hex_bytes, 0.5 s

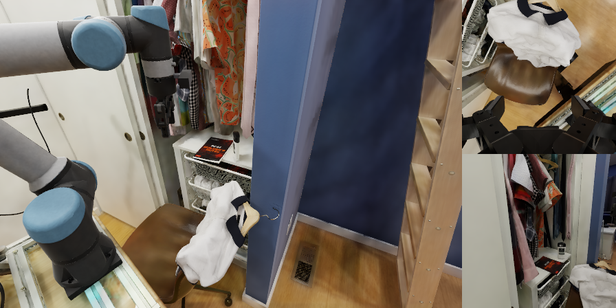R -187 306 594, -1 100 -1, 7 -1 -100, 85. Camera 636, -1 56 83, 100 1 0

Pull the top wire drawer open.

7E971F8CF85589A768163
